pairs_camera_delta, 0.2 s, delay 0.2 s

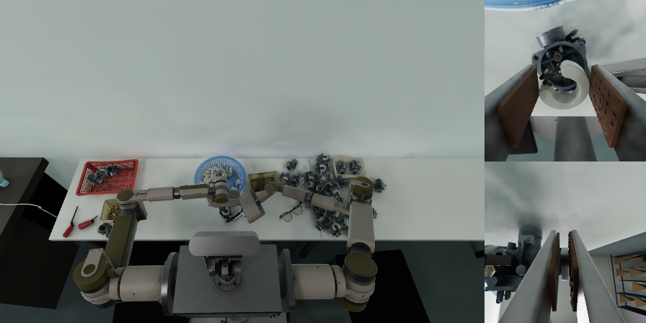R -42 299 1371, -70 60 38, 39 77 -50, 6. L -84 241 1320, 1 54 84, 100 -2 0, 40. Camera 1347, 0 -54 -84

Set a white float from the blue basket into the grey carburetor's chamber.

R: position x=+0 y=+0 z=+0 rotation rx=+0.0 ry=+0.1 rz=-0.1 grip=-4 | L: position x=-1 y=+10 z=+19 rotation rx=-0.4 ry=+1.6 rz=+0.8 grip=-3
